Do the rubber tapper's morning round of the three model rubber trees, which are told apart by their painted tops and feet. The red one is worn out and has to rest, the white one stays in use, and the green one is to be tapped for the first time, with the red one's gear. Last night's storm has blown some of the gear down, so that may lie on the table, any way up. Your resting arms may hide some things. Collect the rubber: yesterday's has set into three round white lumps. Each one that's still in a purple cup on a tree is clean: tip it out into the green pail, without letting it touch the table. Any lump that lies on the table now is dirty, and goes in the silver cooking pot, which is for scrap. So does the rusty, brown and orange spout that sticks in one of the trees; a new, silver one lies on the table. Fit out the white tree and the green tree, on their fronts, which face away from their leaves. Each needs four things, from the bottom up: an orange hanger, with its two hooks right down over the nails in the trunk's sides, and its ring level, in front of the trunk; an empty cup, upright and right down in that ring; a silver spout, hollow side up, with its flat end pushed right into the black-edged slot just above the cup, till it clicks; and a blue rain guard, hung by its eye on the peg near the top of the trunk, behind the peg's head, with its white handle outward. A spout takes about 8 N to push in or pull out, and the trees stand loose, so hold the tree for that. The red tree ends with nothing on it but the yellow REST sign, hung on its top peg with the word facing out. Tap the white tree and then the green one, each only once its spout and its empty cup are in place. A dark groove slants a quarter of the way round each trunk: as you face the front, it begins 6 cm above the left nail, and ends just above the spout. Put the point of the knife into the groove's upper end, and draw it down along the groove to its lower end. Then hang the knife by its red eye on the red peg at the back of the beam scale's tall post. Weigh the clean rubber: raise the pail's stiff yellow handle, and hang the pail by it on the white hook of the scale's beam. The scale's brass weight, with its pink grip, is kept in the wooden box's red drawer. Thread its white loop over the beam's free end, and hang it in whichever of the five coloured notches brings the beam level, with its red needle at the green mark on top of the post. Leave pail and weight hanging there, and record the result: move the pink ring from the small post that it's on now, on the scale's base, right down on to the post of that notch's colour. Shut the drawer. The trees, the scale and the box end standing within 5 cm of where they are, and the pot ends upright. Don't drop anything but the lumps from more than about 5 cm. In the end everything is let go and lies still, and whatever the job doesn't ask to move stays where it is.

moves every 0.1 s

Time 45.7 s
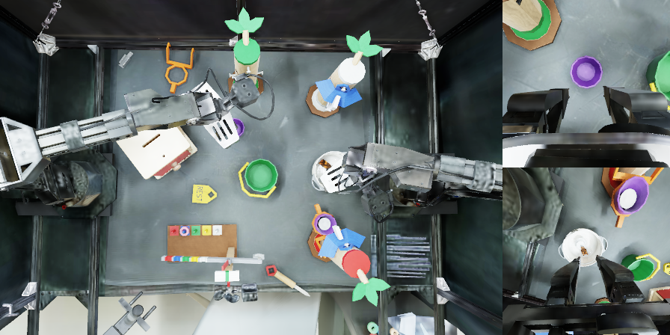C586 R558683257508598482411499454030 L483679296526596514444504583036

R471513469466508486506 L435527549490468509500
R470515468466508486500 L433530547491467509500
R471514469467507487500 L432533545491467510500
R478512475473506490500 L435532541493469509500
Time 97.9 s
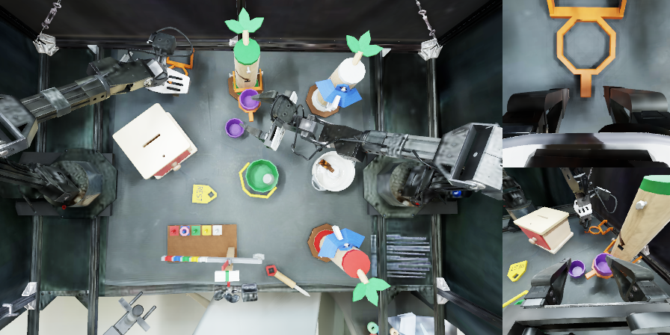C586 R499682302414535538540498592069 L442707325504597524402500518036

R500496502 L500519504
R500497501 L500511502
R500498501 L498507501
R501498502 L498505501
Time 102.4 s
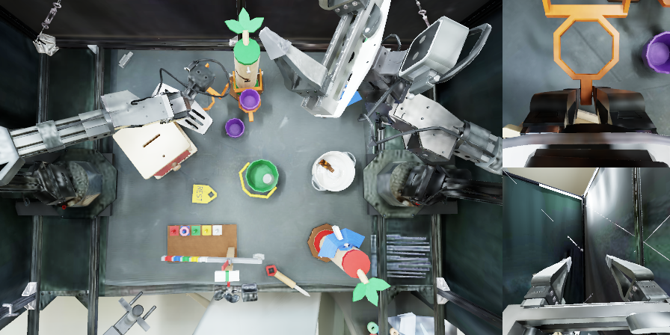C586 R505562300425443533541499591069 L464687299511596526421493560011

R500480502502501504500 L571483445503527499490
R496494502 L578492460503522498490
R495501502 L582497473502518497490
R493504502 L577510489500510497490
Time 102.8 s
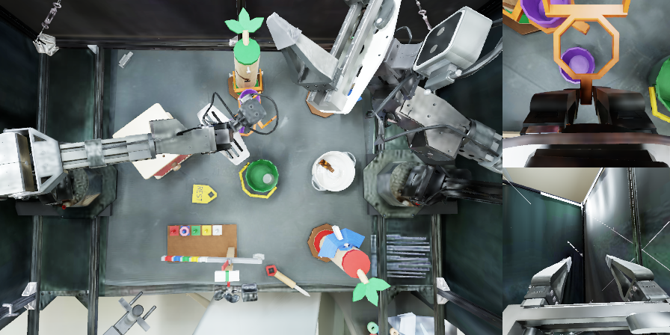C586 R506558300427440533542499591069 L491686286520595524439493579011

R493504502 L568520500498504497490
R494505501 L552531507494497499490
R494506499 L541535510492493500490
R494507500 L525530511494493500490
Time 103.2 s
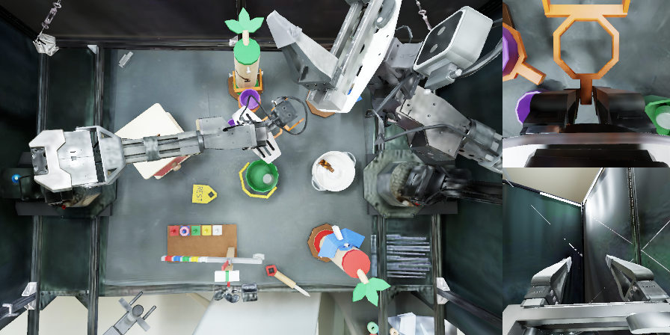C586 R506558300427440533542499591069 L508697287519597518437498578011

R494507500 L515524508496494499490
R493507500 L507521504498496499490
R494507500 L502522501
R494507499 L501518501500499500490
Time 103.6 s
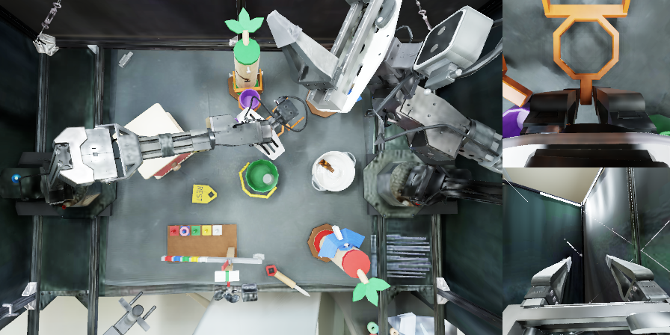C586 R506558300428440533542499591069 L510706289518597516434499575011

R494507499 L500517500
R493507499 L499511500
R494506499 L500504499
R494506500 L500500499
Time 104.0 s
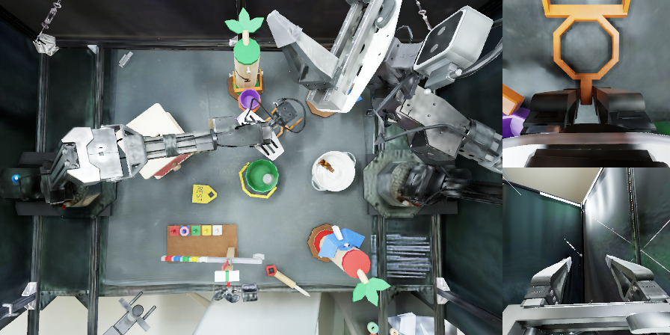C586 R506558300428440533542499591069 L510710289517597517434499575011

R494506500
R494506499
R494506499 L501498499
R494506500
R494506499 L501498500
R494506499
R494506499
R494506500
R495506499 L501498501
R495506499
R494506499
R493507499
R494506499
R494506499 L501498500
R494506500
R494506500 L501498500
R494506499
R494506499
R494506499
R494506500
R494506499
R494506500
R496504499 L501497500500501499518
R498502499501499499500 L502496501500500499518
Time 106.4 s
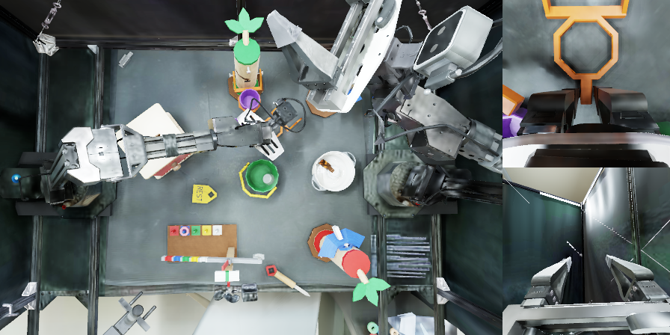C586 R506558300427440533542499591069 L510710289517597517434499575020

R498502499 L501497501500500499514
R497503500 L501497500
R495512502500501495500 L501492499
R492520502501503490500 L502488497500501498500
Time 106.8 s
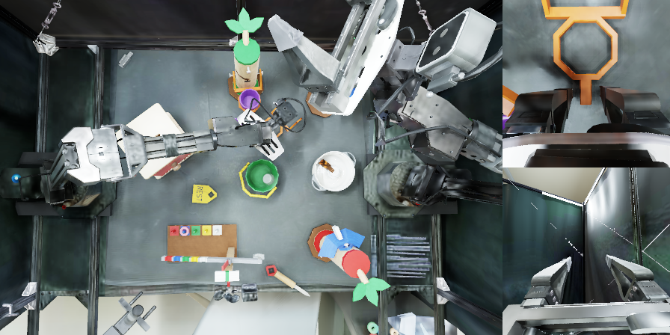C586 R506558299426441532542497591069 L510710289517597517434499575028

R486539501503505479500 L499478494
R480555500505507470500 L496467493500501499500
R478570500507507462466 L496461492
R479580499508507457466 L497459492500501499500
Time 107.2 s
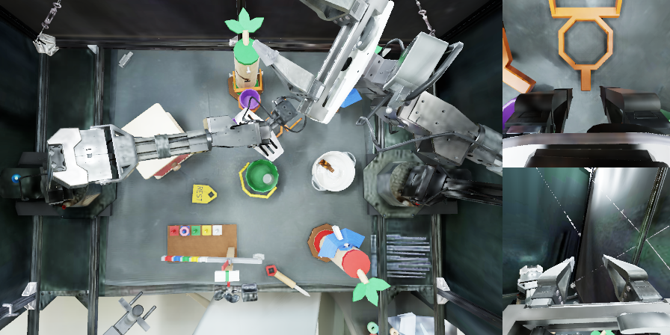C586 R502574300413467536545474585048 L508702287517597516434499575028

R480588498510505453479 L492468495501500497500
R481592496510503452500 L485477496502498496500
R485592494509501452500 L470484507503495495500
R487592494507499452500 L459486517504493495500
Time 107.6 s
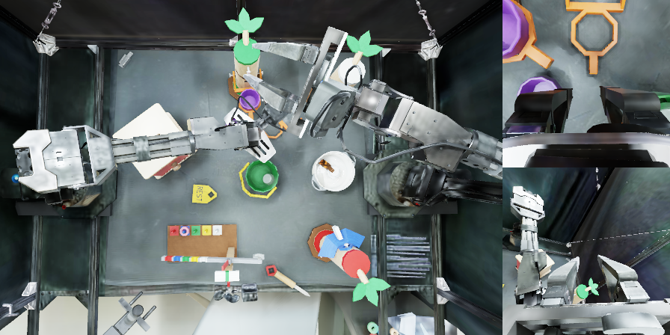C586 R498603299409514540525441577036 L502695287520596519431500572028

R491592492506498453500 L450487532505491492512
R494590490506497453500 L442491544506490492512
R498592488504496452500 L436495554508490491507
R500592487503496452500 L433498558509490490500
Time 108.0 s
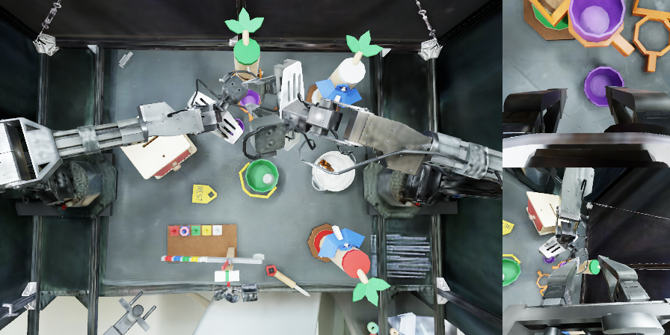C586 R497634296430559540485433573036 L482692301528591530423503564040

R504592486501496453500 L431501558509490489500
R507592485500495453500 L430502557510490489500
R511592484497496453500 L429503555511491489500
R514592483495497453500 L428504552511491490500
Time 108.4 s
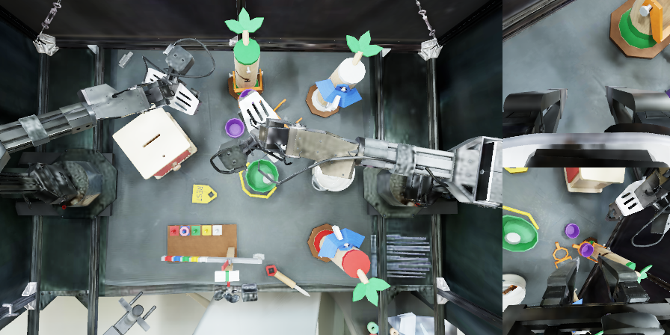C586 R500666292472589536448454572036 L457691322536582545416506554040

R516586484495499455500 L425507547511492490500
R517581485494500458500 L424510542512494491500
R516567489495501465500 L425517531511498493500
R515553492495501472500 L427525521510500496500
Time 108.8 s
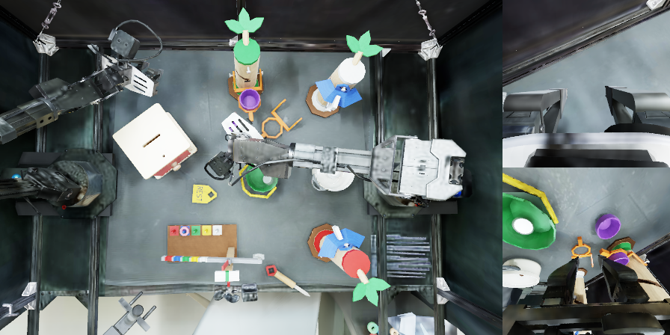C586 R505693288516594530435487575036 L431694336540569560413508549040

R510534496497501482500 L434526512509503498500
R508522499498500487500 L438527506508504499500
R505511500499500493500 L446526500506504499500
R503505500499500496500 L452524498505504498500
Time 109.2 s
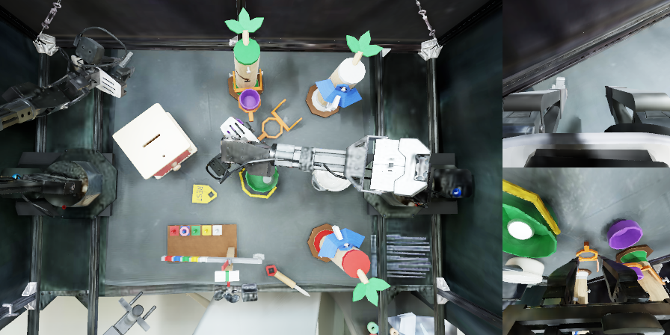C586 R507700287529592528435497576036 L409700340544560567416502554040

R501502499 L463521496504504497500
L471519495503503497500
L482514496502502498500
R501501500 L488509498501502499500
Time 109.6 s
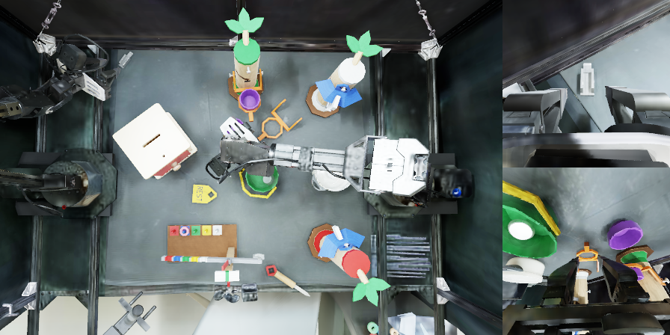C586 R507700287529592527435498576036 L400703341548554569418500557040

L494508497
L497508496
L498507497
L499508497
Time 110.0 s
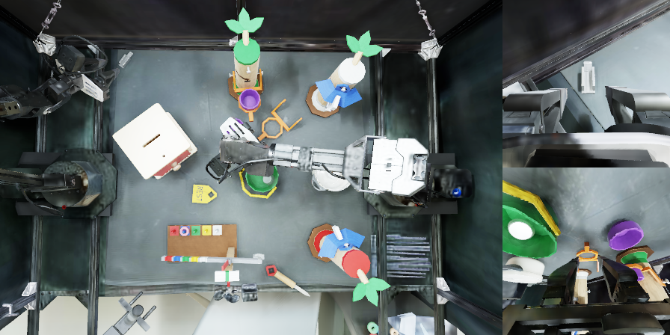C586 R507700287530591527435499576036 L399703341549554569419500558040

L498508497
L499508497
L498508497
L498507497
L498507497
L498507497
L498507497
L498507497
L498507498
L499507497
L499507497
L499507497
L498507497
L498507497
L498507497
L498506498
L498507497
L498507497
L498507497
L499507497
L498507497
R503508502 L499507497
R507516504 L499506498
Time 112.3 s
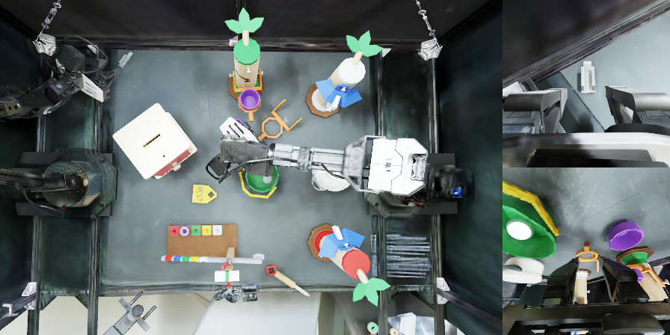C586 R507701288530592527435498576036 L399703341549554569419500558040

R511525505 L498507497
R513529505501500499500 L498507497
R511525504 L498507497
R508519502 L498507497
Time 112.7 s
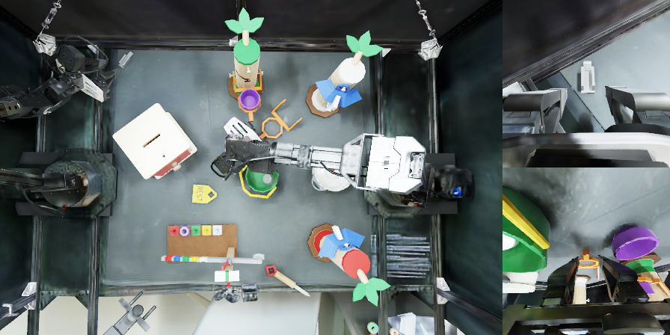C586 R509708290528592529434497575036 L399703341549554569419500558040

R507512501 L499507497
R507508499 L498507497
R507507499 L498507497
R506505498 L498507497
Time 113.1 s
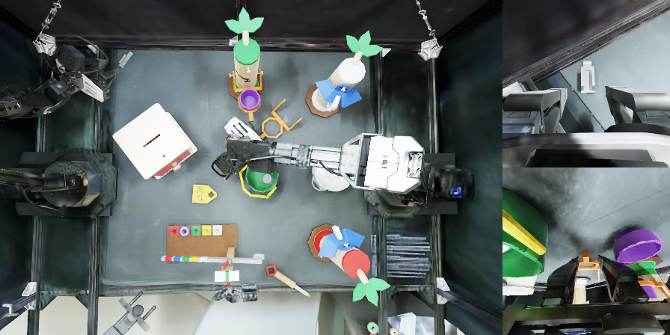C586 R509710290528592529433497575036 L399703341549554569419500558040

R506506499 L498507498
R506505499 L498507497
R505505499 L498507497
R505505498 L498506498
R505504499 L498507497
R506505499 L498507498
R506504499 L498507498
R506504499 L498507497
R506504499 L499506497
R506504499 L498507497
R506505499 L499507497
R505505499 L499507497
R504504499 L498507497
R504504499 L498506498
R504503499 L498507497
R504503499 L498507497
R504503498 L498507497
R504503499 L498507497
R503503499 L499506498
R504503499 L498507497
R504503499 L498507497
R502501498498500500500 L498507497
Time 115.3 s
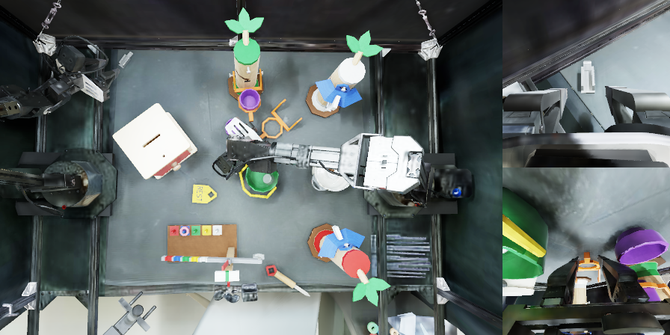C586 R510710290529591528434498575036 L399703341549554569419500558040

R501500499497500500500 L498507498
R502500499496501500500 L498507497
R503500499496501500500 L498507497
R501500498 L499507497
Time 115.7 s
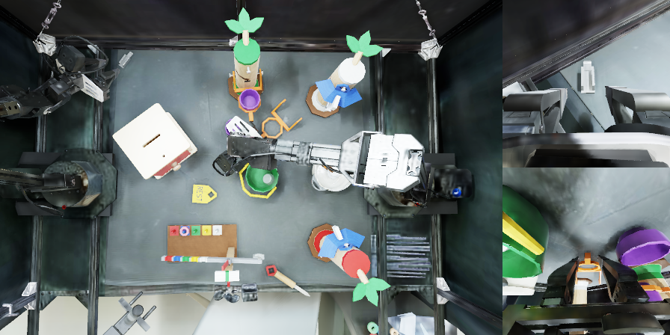C586 R510711290529592524435501576036 L399703341549554569419500558040

L499506497
R501499498 L499507497
L498507498
L498507497
L498507497
L498507497
L498507497
L499507497
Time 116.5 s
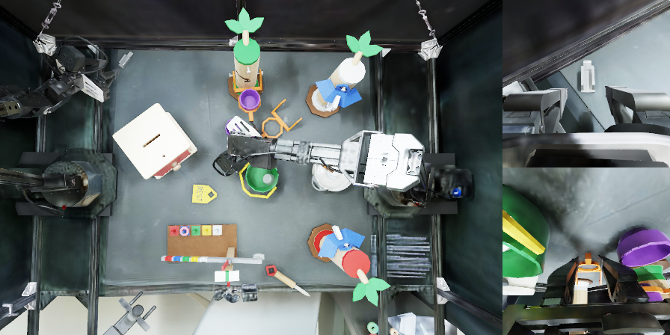C586 R510711290529593524435501576036 L399703341549554568419500558040

L498505498
L499506497
R499498500 L499506497
R499498500 L499505498
R498498499 L499505497
R499498500 L499505497
L499505497
L499504498
R499498500 L499505498
R499498500 L499505497
L499505498
L499505497
L499504498
L499505497
L499504498
L499505497
L499504498
L499504498
R500499501500500500463 L499504498
R500499499500500500463 L499503498
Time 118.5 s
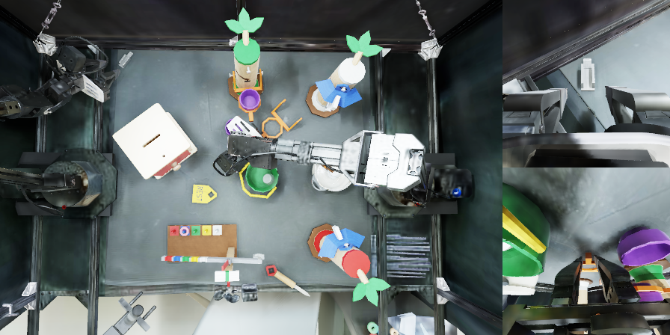C586 R510711290529593524435501576016 L399704340549554568419500558040

R500500500500500500478 L499502499
R500500500500500500489 L499502499
R500500500500500500489 L499503498
R500500500500500500489 L499502499
L499503498
L499502499
R498492500 L499502499
R497485501500500501490 L500502498
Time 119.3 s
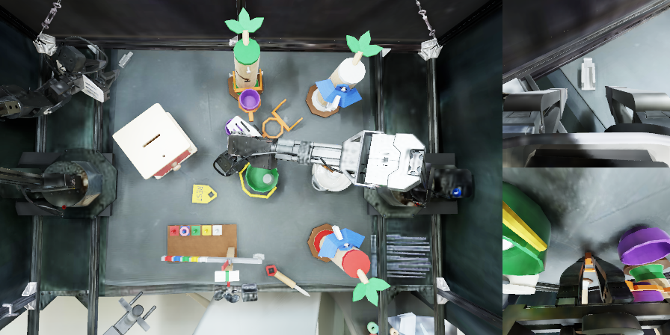C586 R511710290530593523435502576011 L399704340549555568418501558040

R496475501 L499502499
R495467501 L500502499
R504473496501496502490 L500502499
R513482492502493502490 L500502499
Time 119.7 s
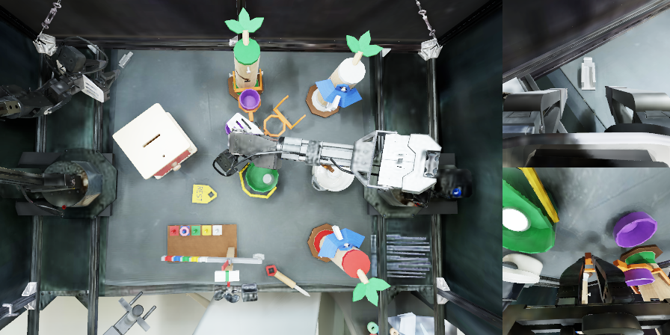C586 R512701289528593524434500575011 L399704340549555568418501558040

R529491486503489500490
R540496482503487499490 L500501498
R549498480503485498490
R555499479503483497490
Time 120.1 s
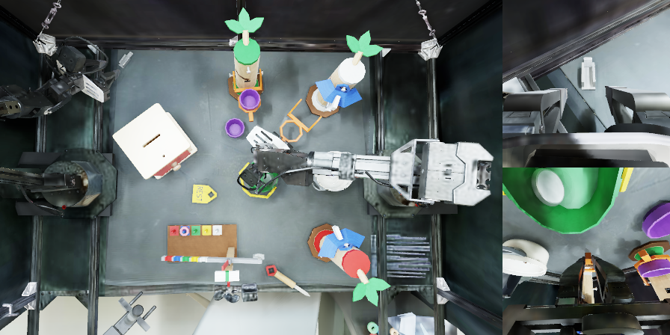C586 R526698283524592531423498564011 L399705340549555568418501558040

R554497483503479496490
R552493487504475494490
R541494496505476494490
R532496503506479495490
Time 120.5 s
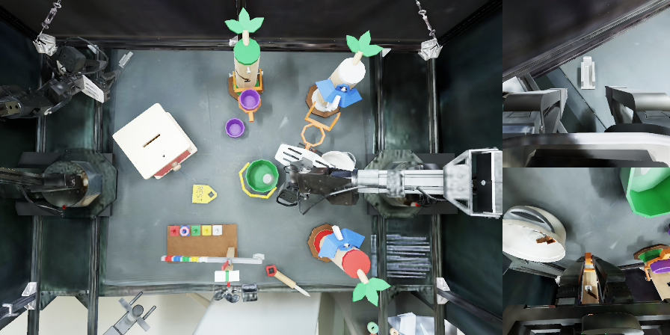C586 R542694279517589542408499540011 L399705340549555568418501558040

R522500515504488496490
R516504523502495497490
R511504524
R508503521500501499490
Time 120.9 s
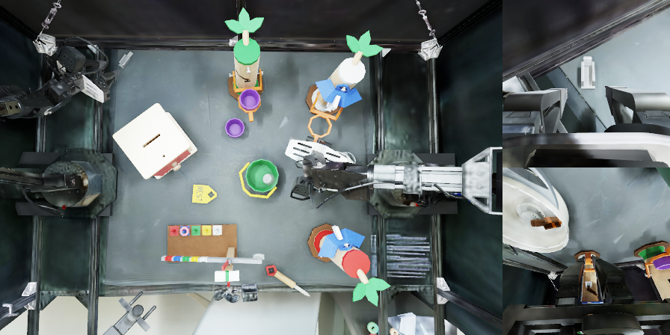C586 R546693285515588545406499533011 L399705340549555568418501558040

R505504512
R504505506
R503506502
R503506502
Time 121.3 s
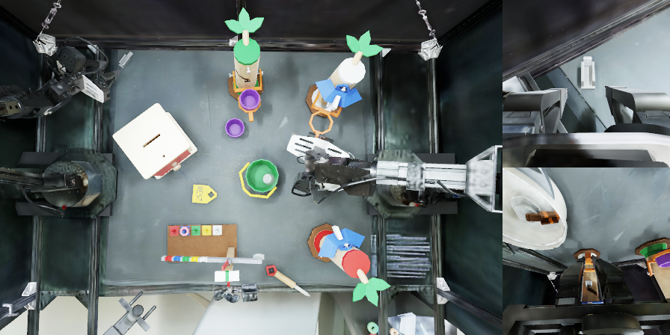C586 R547693287514588545406498533011 L399705340549555568418501558040

R503506502
R502505501
R503505501
R503505502
R503506502
R503506501500500497490
R503506501500500497490
R502505501
R502506501
R501505502
R501505501
R502505502
R502506501
R502506501
R502506501
R502505501
R502505501
R502506501
R503506502
R501506501
R502505502
R502505505
R504506507499500497490
R505506511498500497490
R506506514498501497490
R506506513498501497490
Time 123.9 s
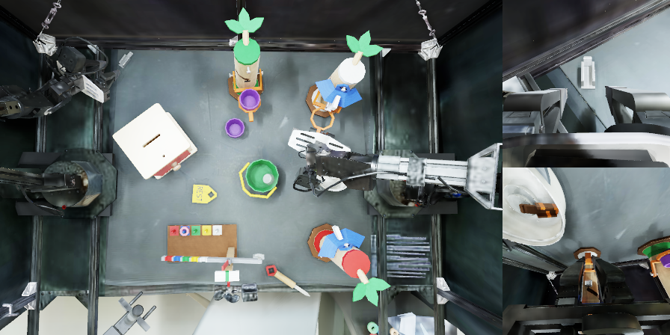C586 R548693290515589543406500533011 L399705340549555568418501558040

R506506512499501497490
R503505507
R502505503
R502505502
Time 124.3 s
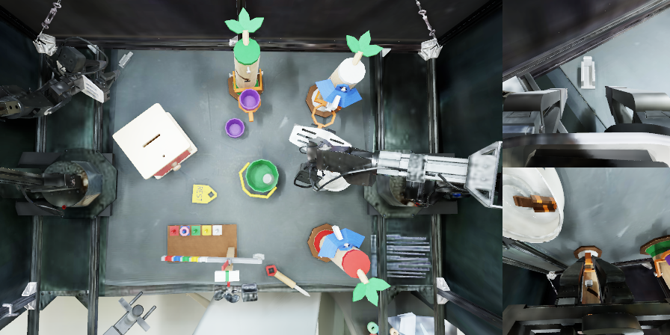C586 R549693292515589543406500534011 L399705340549555568418501558040

R501505502
R501505502
R501505502
R501505502
R501505502
R501505502
R502505501
R501505502
R502505501
R502505502
R502505502
R501505502
R502505501
R501505502
R501505502
R501505502
R501505502
R502506501
R501505501
R501504501
R500503501
R500503501
R502507501500499499490
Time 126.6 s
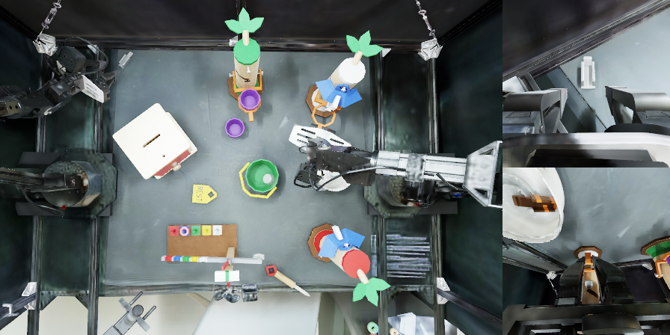C586 R549694292516589543406501534011 L399705340549555568418501558040

R503510501500499500490
R504512500500498501490
R505513500
R503509500
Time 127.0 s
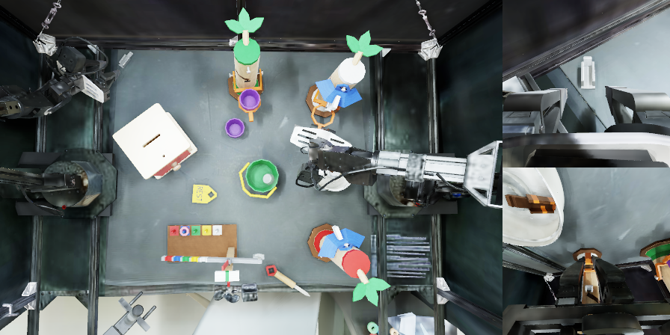C586 R549696293513589543405499531011 L399705340549555568418501558040

R502505499
R502505498
R502504499
R502504499
R502504499
R502504498
R502504499
R502504499
R502504499
R502504499
R502504499
R502504499
R502504499
R502504499
R502504499
R503504498
R502504499
R502504499
R502504499
R503504498
R503504499
R501503499
R501502499
R501503499
R501503499500500499517
